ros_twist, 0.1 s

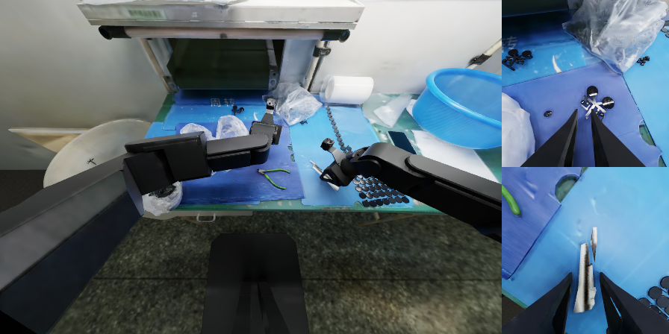R 438 -248 21, 24 19 -95, 65 -76 1, 41. L 617 -46 45, 71 -18 -68, -25 -97 0, 19. Base. Camera 219 23 463, 49 -1 -87, -1 -100 0

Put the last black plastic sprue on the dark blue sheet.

right_twist: {linear: {x: -0.049, y: 0.048, z: 0.043}, angular: {x: 0.18, y: 0.21, z: 0.05}}
right_gripper: {position: 0.066}
left_twist: {linear: {x: -0.114, y: -0.022, z: 0.033}, angular: {x: 0.03, y: 0.28, z: -0.18}}
left_gripper: {position: 0.042}
cmd_vel: {linear: {x: 0.000, y: 0.000}, angular: {z: 0.00}}
